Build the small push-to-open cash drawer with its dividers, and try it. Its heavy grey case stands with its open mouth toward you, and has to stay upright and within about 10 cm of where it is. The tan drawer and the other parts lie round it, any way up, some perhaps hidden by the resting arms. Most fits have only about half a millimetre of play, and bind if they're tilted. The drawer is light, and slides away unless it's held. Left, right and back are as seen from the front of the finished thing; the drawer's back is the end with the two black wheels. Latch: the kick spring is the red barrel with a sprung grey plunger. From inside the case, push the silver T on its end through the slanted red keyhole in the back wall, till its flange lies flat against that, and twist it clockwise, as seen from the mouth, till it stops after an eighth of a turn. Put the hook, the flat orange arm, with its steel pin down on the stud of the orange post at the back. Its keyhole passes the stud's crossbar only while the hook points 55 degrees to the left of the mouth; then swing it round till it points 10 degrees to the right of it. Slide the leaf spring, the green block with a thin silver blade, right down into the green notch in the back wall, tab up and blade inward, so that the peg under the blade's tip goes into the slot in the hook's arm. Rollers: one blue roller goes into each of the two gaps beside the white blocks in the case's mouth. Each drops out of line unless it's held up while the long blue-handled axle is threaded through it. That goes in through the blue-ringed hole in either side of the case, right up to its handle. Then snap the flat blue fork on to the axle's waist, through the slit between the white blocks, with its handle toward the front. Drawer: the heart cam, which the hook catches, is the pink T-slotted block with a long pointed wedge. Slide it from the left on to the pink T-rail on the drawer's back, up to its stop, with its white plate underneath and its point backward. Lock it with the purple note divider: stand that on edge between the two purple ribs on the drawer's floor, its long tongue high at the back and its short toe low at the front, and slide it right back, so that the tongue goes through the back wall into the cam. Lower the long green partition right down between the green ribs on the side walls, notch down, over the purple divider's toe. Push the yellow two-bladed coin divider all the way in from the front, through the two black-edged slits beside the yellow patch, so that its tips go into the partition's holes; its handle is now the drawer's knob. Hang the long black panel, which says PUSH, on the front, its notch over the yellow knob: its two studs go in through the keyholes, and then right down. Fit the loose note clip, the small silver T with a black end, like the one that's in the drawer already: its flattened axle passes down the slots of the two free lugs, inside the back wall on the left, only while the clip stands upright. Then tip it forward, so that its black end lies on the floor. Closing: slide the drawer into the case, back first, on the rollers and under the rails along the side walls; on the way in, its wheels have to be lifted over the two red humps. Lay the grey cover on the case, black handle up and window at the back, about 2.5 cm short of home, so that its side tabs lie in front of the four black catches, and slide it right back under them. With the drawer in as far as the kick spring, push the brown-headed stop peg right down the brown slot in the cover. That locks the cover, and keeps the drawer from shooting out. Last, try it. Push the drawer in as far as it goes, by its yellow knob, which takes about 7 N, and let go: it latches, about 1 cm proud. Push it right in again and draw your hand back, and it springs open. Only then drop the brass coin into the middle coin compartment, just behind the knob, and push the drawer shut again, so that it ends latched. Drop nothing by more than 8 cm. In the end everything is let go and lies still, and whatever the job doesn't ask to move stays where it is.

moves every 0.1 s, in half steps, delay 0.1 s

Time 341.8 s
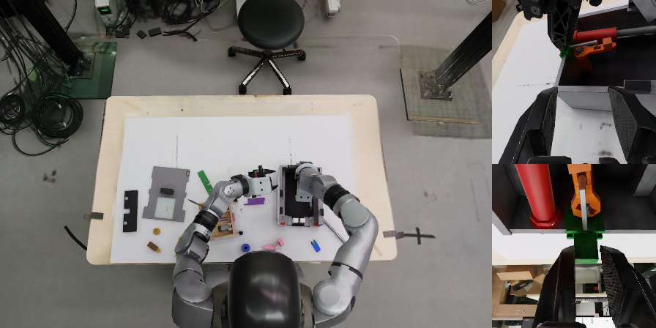C572 R548761336501585552400500503018e565692282 L528754324583546532516536408039e469721268

R500508498
R500506498
R500506498
R500506498
R500506498
R500506498
R500506498
R500506498
R500506498
R500506498
R500506498
R500506498
R500502498500500500514
R498498500500500500512
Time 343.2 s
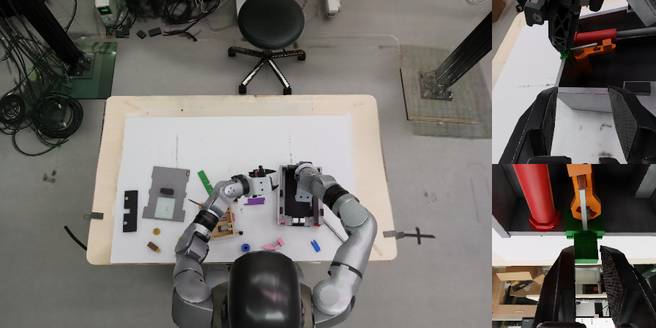C572 R548761337501586552400500502018e565693282 L529754324583546532516536408039e469721268

R498498500500500500509
R500494504
R500494504
R500494504
R500494504
R500492506
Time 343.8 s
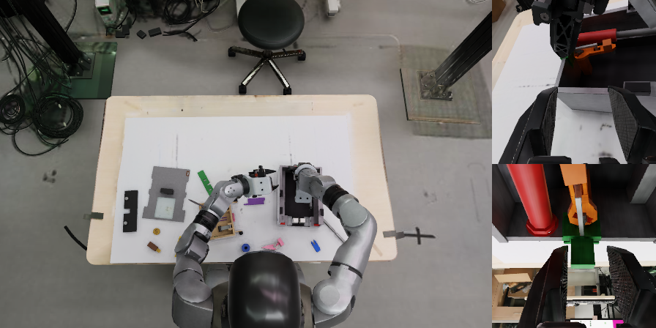C572 R547762336500586551400499501028e565693281 L529754324583545532516536408039e469721268

R500492506
R502492506
R502492506
R500492506
R502492508
R502492508
R502492508
R502492508
R502492508
R502478498502502500505
R501464488502502500505
R513450475502508502500
R519446469502514506500
R541458468502528508500
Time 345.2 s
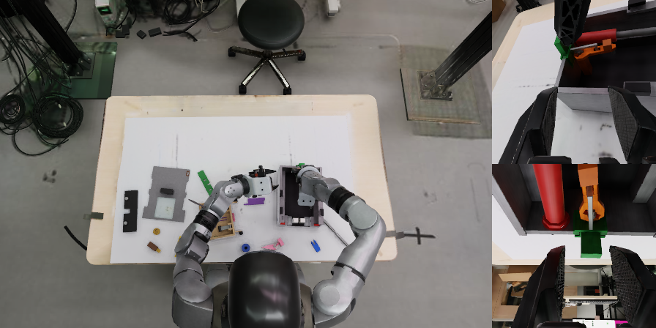C572 R550757332503586550400501504032e570690279 L529754324583545532516536408039e469721268

R546474466500536510500
R553486467499542512500
R552492465498544510500
R545492468498546510500
R545492468500546510500
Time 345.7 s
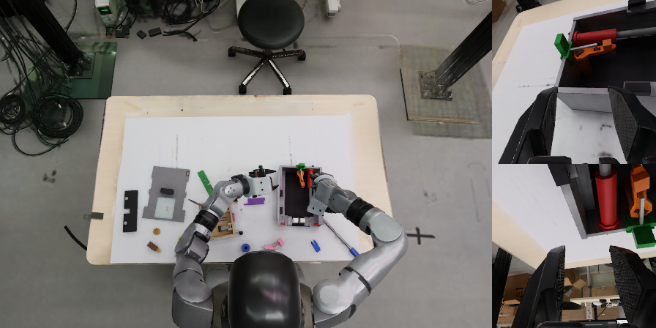C572 R563754323513587547405497532033e579686272 L529754324583545532516536408039e469721268

R544494466500546510500
R542496466500546510500
R538498466498546510500
R538498466498548510500
R540498464498548508500
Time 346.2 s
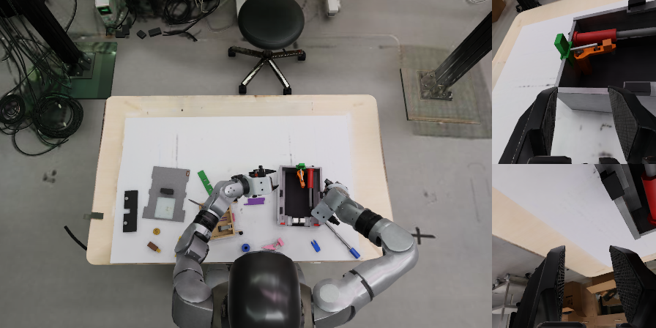C572 R572754315522589539421493561033e583686267 L529754324583545532516536408039e469721268

R538500464500548508500
R536500464500546508500
R534502464498546508500
R534502462498546508500
R532502462498548508500
